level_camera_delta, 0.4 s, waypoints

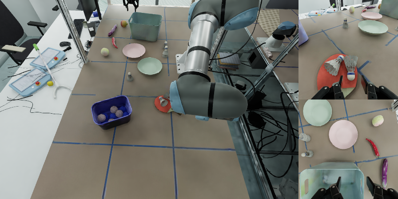R -154 672 1469, 0 100 1, -98 0 22, 70. L 201 916 660, -52 74 43, 64 1 77, 52. Camera 988, 1 82 58, 100 -1 0

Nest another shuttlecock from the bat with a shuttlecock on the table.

R500500500500500500499 L482538514500499500486
